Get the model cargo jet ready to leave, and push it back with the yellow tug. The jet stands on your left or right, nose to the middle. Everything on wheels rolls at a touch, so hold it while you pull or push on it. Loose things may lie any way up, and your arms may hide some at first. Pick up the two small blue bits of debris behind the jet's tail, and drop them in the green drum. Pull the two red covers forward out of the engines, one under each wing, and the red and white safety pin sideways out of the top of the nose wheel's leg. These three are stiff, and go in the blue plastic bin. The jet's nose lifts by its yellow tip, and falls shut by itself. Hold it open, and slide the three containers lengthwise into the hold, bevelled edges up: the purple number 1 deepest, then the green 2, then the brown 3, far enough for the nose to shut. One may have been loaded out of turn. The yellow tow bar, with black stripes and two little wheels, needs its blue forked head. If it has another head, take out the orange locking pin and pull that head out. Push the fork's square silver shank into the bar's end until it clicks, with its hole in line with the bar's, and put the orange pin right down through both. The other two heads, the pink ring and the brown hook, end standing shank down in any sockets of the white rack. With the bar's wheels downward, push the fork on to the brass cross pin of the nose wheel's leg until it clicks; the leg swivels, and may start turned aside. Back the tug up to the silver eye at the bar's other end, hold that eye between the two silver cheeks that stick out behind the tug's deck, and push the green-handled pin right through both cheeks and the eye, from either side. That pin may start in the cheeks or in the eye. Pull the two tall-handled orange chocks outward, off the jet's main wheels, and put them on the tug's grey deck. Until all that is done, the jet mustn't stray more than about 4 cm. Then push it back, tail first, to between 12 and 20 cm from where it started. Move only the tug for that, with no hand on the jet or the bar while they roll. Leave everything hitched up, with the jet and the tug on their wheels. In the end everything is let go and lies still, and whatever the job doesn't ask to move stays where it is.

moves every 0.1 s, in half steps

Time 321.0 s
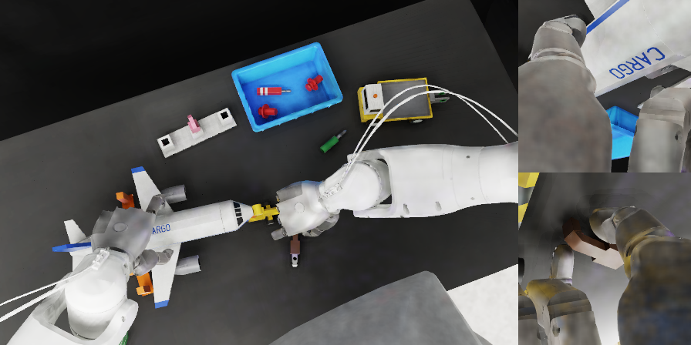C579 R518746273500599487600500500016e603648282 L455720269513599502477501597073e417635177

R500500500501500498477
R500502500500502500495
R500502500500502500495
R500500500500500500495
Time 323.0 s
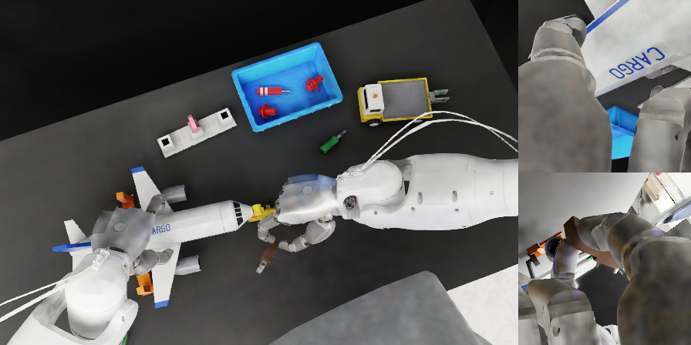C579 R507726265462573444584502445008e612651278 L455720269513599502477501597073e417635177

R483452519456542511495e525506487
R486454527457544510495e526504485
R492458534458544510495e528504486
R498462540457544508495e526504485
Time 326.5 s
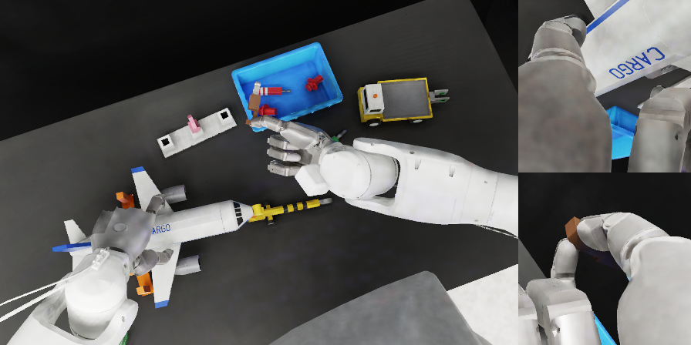C579 R495709319406480529518402490008e611667269 L455720269513599502477501597073e417635177

R465506531446524529495e459534489
R468508528443524530495e460534487
R470510524442526534495e459532484
R472514520442524534495e458532482
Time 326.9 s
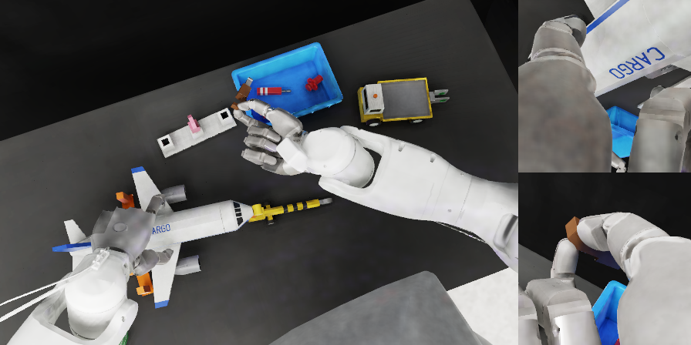C579 R489711326420478556543413526008e602674266 L455720269513599502477501597073e417635177

R473514517442524534495e460530481
R476516511444524535495e461528479
R480518511446522534495e464526478
R482520507448520534495e466524477
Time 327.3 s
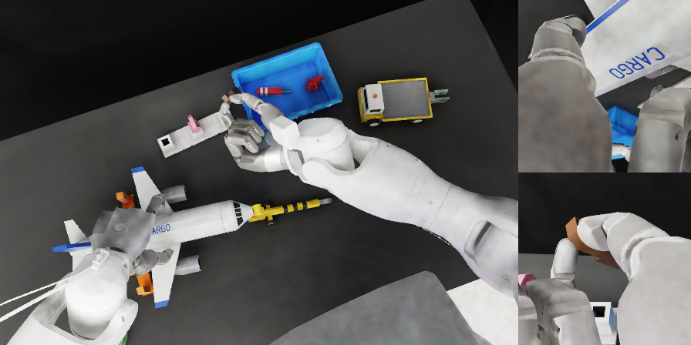C579 R485715330437488577569445547008e594680262 L455720269513599502477501597073e417635177

R483520504451520533495e468520478
R486518503454518530495e470518478
R488518502460516528495e474516480
R492518499464516524495e477514482
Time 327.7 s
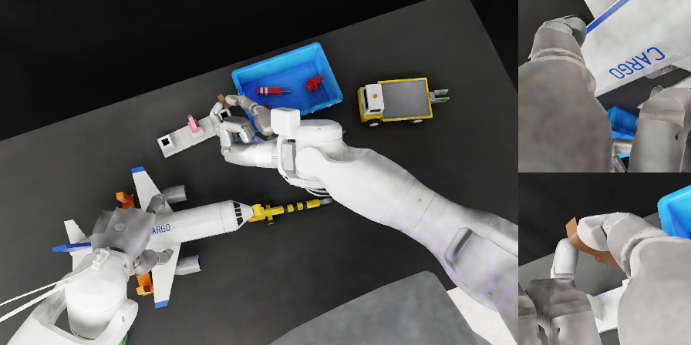C579 R482719330450503587584479549008e588684257 L455720269513599502477501597073e417635177

R494516499470514520495e480510485
R494514499476510516495e483508488
R496510498484508513495e489506491
R497506497491504507495e494504493
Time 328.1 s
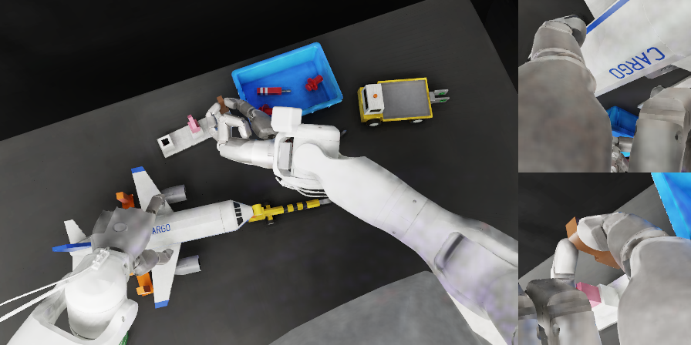C579 R481722330456512589589496545008e585685255 L455720269513599502477501597073e417635177

Re497502497
hold
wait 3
R500504500
R502506501499500502495
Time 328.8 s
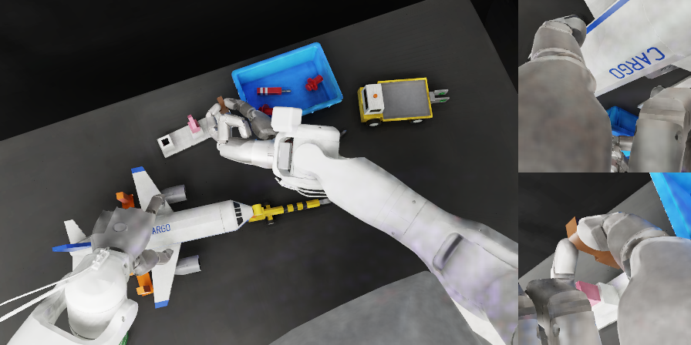C579 R481722330456513589589497545008e585685255 L455720269513599502477501597073e417635177

R500506500
R500506500501500503495
R500506500500502504495
R502504501
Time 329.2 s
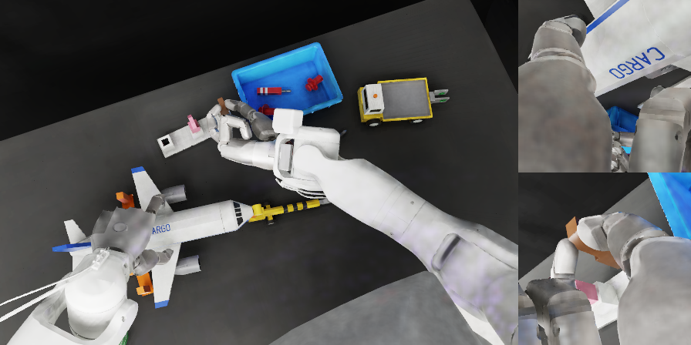C579 R481724330456512589590499544008e584686254 L455720269513599502477501597073e417635177

R500504500
R500506500
R500504500
R499504502
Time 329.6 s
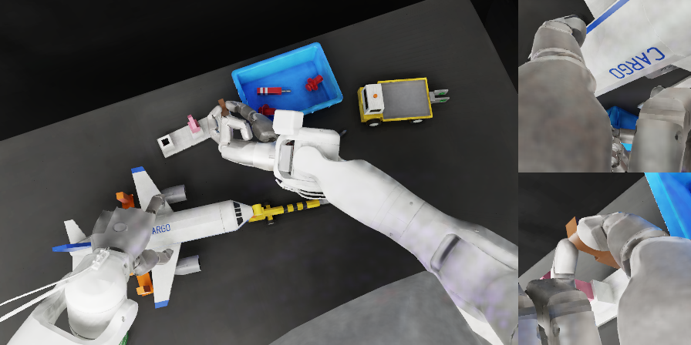C579 R482725330456513589590499544008e584686254 L455720269513599502477501597073e417635177

R499506502
hold
hold
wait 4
R500508500
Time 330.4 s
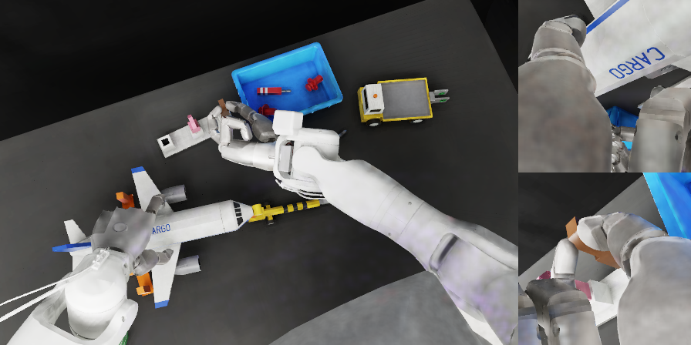C579 R482726330456512589590499544008e583686254 L455720269513599502477501597073e417635177

R500514500
R500514500
R500512500
R498506499
